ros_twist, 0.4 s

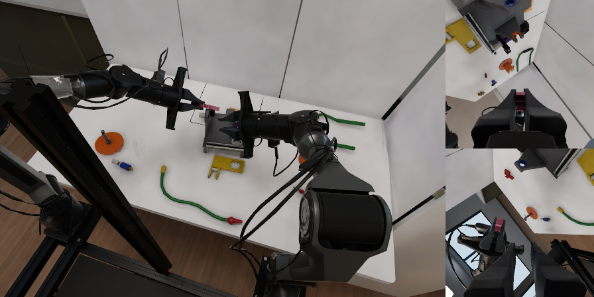R 281 -68 257, 22 85 -48, -61 -27 -75, 21. L 333 20 251, 44 -71 -55, 79 1 62, 9. Camera -159 -195 799, 55 16 -82, 29 -96 0

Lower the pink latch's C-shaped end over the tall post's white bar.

right_twist: {linear: {x: 0.033, y: 0.011, z: 0.011}, angular: {x: 0.18, y: 0.22, z: -0.21}}
right_gripper: {position: 0.022}
left_twist: {linear: {x: 0.002, y: 0.002, z: 0.000}, angular: {x: 0.00, y: -0.01, z: 0.00}}
left_gripper: {position: 0.000}
